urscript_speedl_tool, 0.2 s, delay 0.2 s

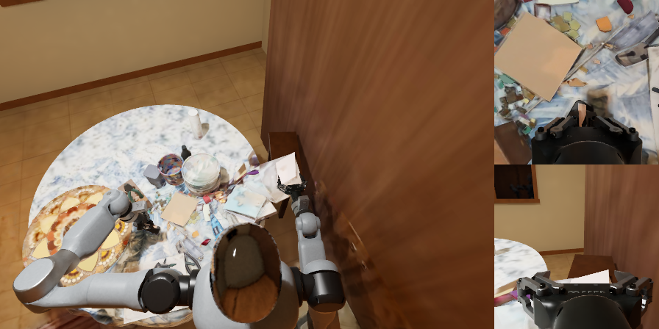R 213 1148 653, -14 24 96, 99 0 15, 102. L -437 1251 420, 22 98 3, 17 0 -99, 12. Camera 1314, 1 85 52, 100 -1 0

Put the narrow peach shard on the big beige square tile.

speedl(in_tool([0.000, 0.000, 0.000, 0.00, 0.00, 0.00]), a=5) # right
rq_move(0) # right
speedl(in_tool([0.158, -0.217, 0.040, -0.15, -0.02, 0.79]), a=5) # left
rq_move(255) # left
